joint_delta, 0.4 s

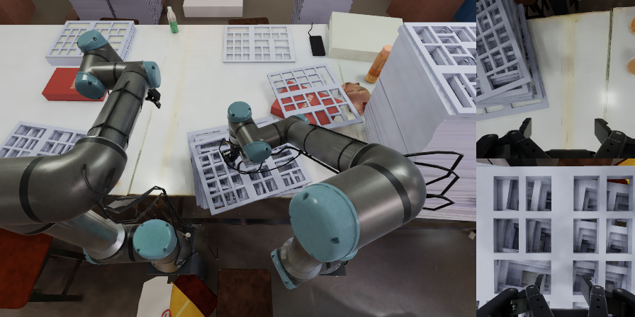R joints 115 -87 123 -126 -90 5, 340 21 87, -1 0 -100, -34 94 0, 55. L joints 93 -89 103 -105 -103 4, 490 378 244, 5 -23 -97, 2 97 -23, 87. Camera -171 19 984, 51 1 -86, 1 -100 -1

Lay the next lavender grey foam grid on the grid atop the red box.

R500515513474500500501 L500500500500500500501
